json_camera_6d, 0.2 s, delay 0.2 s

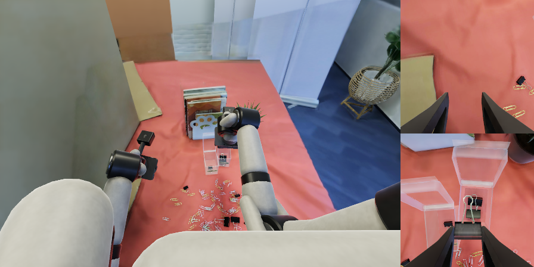R 93 38 745, -7 31 95, 100 4 7, 28. L -173 117 682, 14 21 97, 97 18 -18, 35. Base. Camera 693, 0 -70 -71
{"right": {"position": [0.093, 0.038, 0.745], "rotation": [0.019, -0.948, 0.316, 0.997, 0.041, 0.065], "gripper": 0.028}, "left": {"position": [-0.173, 0.117, 0.682], "rotation": [0.214, -0.961, 0.177, 0.966, 0.181, -0.184], "gripper": 0.035}, "base": [0.000, 0.000, 0.000]}

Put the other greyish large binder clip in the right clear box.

{"right": {"position": [0.095, 0.035, 0.761], "rotation": [0.071, -0.948, 0.310, 0.997, 0.080, 0.014], "gripper": 0.018}, "left": {"position": [-0.172, 0.117, 0.682], "rotation": [0.214, -0.961, 0.177, 0.966, 0.181, -0.185], "gripper": 0.034}, "base": [0.000, 0.000, 0.000]}
